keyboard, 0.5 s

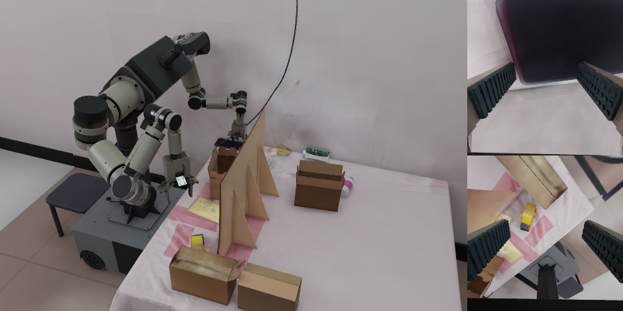R -191 943 1106, -2 100 -1, -90 -2 -44, 76. L 28 1309 2050, -3 92 40, -93 -17 32, 66. Camera 1325, 0 56 83, 100 0 0

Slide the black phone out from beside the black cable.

L> a23 f1 w7 q1 x1
